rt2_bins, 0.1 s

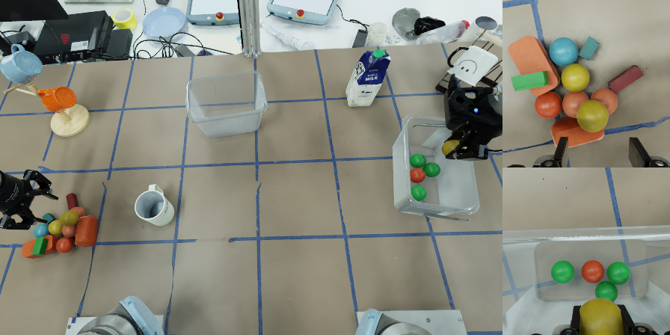R 478 -472 195, 0 0 -100, 98 -21 0, 36. L 376 532 145, 0 -1 -100, 98 -17 0, 58. Camera 176 -21 795, 41 4 -91, -2 -100 -5

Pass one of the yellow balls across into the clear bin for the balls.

0 128 128 128 128 128 128 255 128 128 128 128 128 128 85
